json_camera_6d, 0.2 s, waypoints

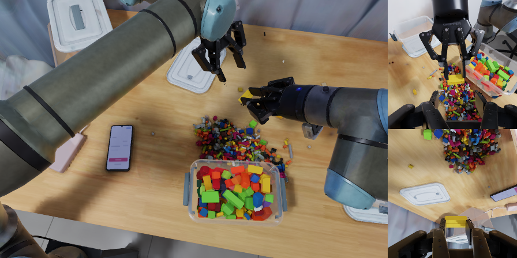R 140 -81 622, -57 -20 80, -66 69 -29, 33. L 92 -142 612, 43 75 50, -74 61 -27, 60. Camera 804, 0 -41 -91
{"right": {"position": [0.140, -0.081, 0.622], "rotation": [0.496, 0.694, 0.522, -0.659, 0.692, -0.294], "gripper": 0.033}, "left": {"position": [0.092, -0.142, 0.612], "rotation": [0.508, 0.254, -0.823, -0.744, 0.612, -0.270], "gripper": 0.060}}

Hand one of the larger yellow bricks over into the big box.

{"right": {"position": [0.135, -0.089, 0.619], "rotation": [0.466, 0.720, 0.515, -0.698, 0.656, -0.285], "gripper": 0.000}, "left": {"position": [0.092, -0.142, 0.613], "rotation": [0.507, 0.254, -0.824, -0.744, 0.611, -0.269], "gripper": 0.061}}
